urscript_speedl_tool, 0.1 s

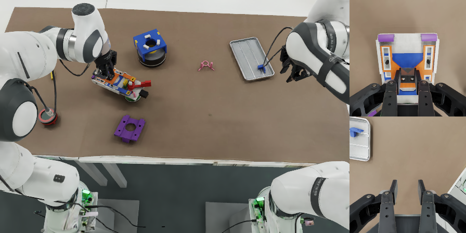R 409 783 553, 0 100 0, 38 0 -92, 37. L -253 944 657, 4 100 -2, 45 -1 89, 27. Camera 1031, 2 90 44, 100 -2 0

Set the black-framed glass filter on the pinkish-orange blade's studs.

speedl(in_tool([0.000, 0.000, 0.000, 0.00, 0.00, 0.00]), a=5) # right
rq_move(147) # right
speedl(in_tool([0.000, 0.000, 0.000, -0.03, 0.01, 0.00]), a=5) # left
rq_move(137) # left
